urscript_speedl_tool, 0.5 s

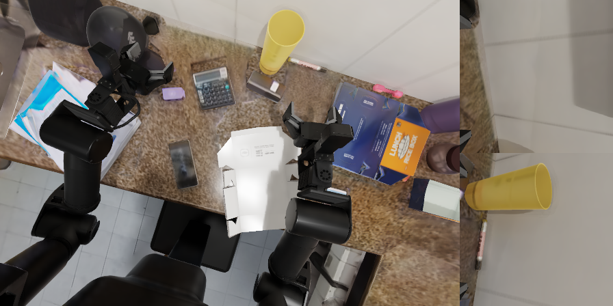R 221 535 141, 11 33 94, 99 0 -11, 102. L -197 551 284, 47 33 81, 87 -2 -50, 101. Camera 724, 0 100 1, 100 0 0

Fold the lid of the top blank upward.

speedl(in_tool([-0.065, -0.024, -0.109, 0.07, -0.35, -0.05]), a=5) # right
rq_move(38) # right
speedl(in_tool([-0.030, 0.089, -0.017, -0.41, -0.26, 0.02]), a=5) # left
rq_move(41) # left
